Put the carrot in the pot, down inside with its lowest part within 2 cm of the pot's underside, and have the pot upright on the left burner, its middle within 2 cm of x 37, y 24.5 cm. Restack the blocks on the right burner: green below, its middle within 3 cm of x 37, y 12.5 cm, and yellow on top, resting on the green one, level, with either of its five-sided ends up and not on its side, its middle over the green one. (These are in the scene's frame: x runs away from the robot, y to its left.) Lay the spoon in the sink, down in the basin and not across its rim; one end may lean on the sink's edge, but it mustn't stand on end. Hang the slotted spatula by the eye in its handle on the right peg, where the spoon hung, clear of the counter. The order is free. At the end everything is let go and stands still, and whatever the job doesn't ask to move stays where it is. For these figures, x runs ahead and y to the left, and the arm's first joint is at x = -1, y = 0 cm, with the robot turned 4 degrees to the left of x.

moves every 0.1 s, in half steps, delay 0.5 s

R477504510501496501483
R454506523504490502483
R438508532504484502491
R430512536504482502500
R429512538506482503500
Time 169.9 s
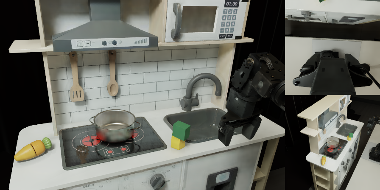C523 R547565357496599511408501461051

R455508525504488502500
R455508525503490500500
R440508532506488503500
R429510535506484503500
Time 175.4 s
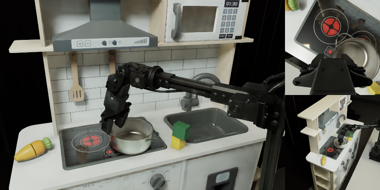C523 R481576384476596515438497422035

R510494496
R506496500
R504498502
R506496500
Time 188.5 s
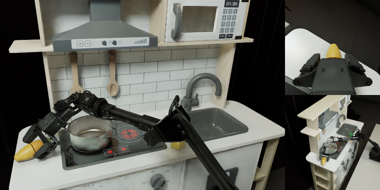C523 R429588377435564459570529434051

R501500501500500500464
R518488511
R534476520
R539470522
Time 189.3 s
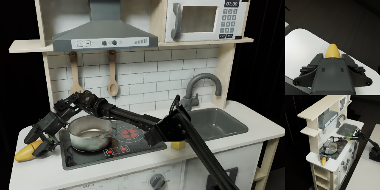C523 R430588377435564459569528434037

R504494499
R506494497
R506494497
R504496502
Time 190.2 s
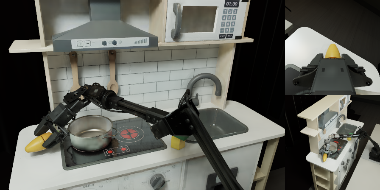C523 R435584380435564460569528433037

R500474494498516491490
R501460489496526487490
R497448481498532486490
R505440479498534486490
R510436475499534487490
R538426479501530489490
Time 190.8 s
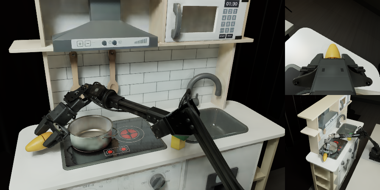C523 R436582380435565461567525430037

R566424486501528489490
R587426492502526490490
R596432496503522492490
R584470515500522492490
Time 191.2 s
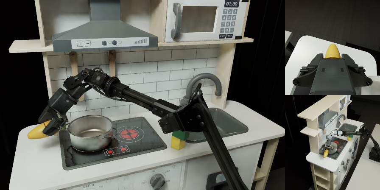C523 R439571379436572475549514414037

R569506537498526491490
R551522538496524490490
R521538538498518491490
R499554541497514494490
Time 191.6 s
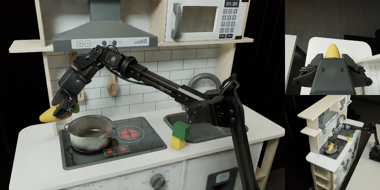C523 R453557375438577485536511407037

R492566542496514493490
R493552534496512493490
R491558532496510493490
R488560535497512494490
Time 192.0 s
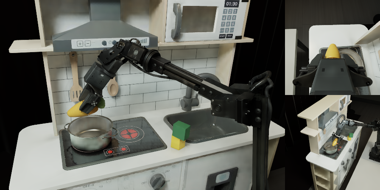C523 R464559381441581491525507403037

R490562533496510493490
R493554531497508494490
R495540524499508496490
R496532520499508496490
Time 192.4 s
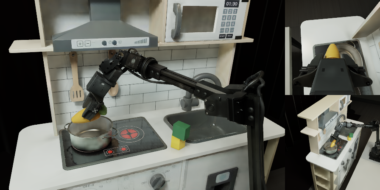C523 R463567387443582493519505402037

R495530518499506496490
R495528518500506497490
R498528518500506497490
R498522515500506497490
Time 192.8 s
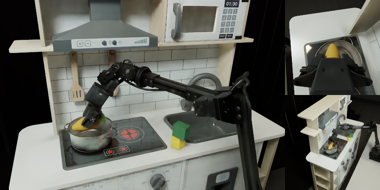C523 R461576392445583493515501401037

R496522514500506497490
R495522515500506497490
R495520515501506499490
R498514513501506499490
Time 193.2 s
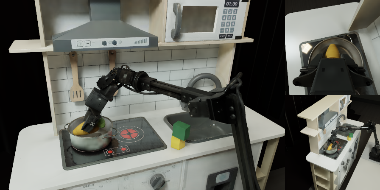C523 R461580393446584492514500401037

R498508510
R500508508501504499515
R498508507501504499515
R497506508503504500512
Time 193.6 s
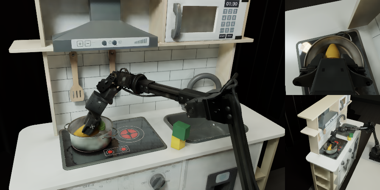C523 R460583394447584492512498401037

R498506507
R500504503
R501504501
hold
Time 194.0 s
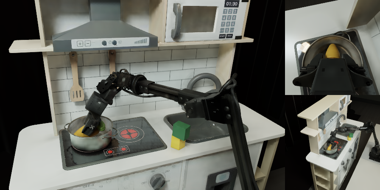C523 R461583395447585493511499401049

hold
hold
hold
hold
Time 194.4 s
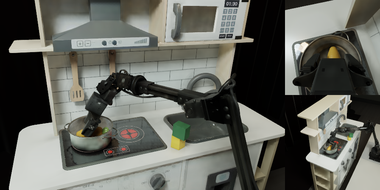C523 R460584396447584494510499401051

hold
R516474499
R530448497
R548448494497504497500
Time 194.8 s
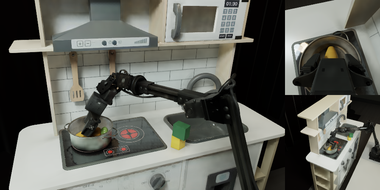C523 R460584396447584494510500401051

R563448492499510496500
R560454492500510497500
R564472488497516497500
R572484484496524496500
R567484485499522496500
R566482486501522499500
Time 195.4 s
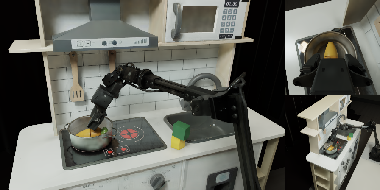C523 R468576396447585497505499400051

R570484488501526499500
R566484489501524499500
R566482489501524499500
R569486486500526497500
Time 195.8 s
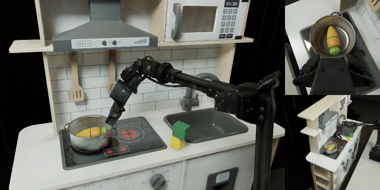C523 R481574394451587501491496400051

R564486488501524499500
R564486488502524496500
R571486487502526496500
R564488485500522497500
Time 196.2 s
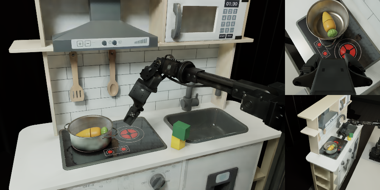C523 R494572392455589509474496404051

R560488486499522499500
R556492484497520497500
R549492485497518497500
R540494485497514497500
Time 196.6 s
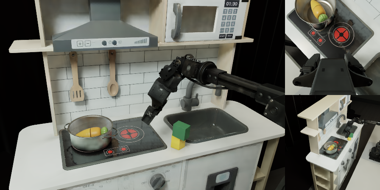C523 R507571391459590518456498410051

R529496487497508497500
R523498490497506497500
R520498490497506497500
R519498488496506498500
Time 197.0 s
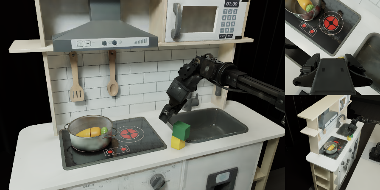C523 R518569390464590524443499418051

R519498488496504498500
R519498488496506498500
R516498488497506500500
R513498491
